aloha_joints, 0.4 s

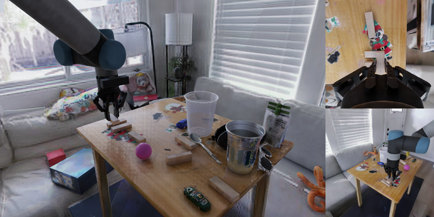R joints -173 -72 114 -132 -90 107, 499 199 58, 0 0 -100, -99 17 0, 23. Camera 126 -455 388, 65 66 -39, 71 -71 -2
[-3.014, -1.259, 1.997, -2.311, -1.572, 1.870, 0.27]

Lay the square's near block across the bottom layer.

[-3.015, -1.239, 2.013, -2.348, -1.571, 1.869, 0.01]
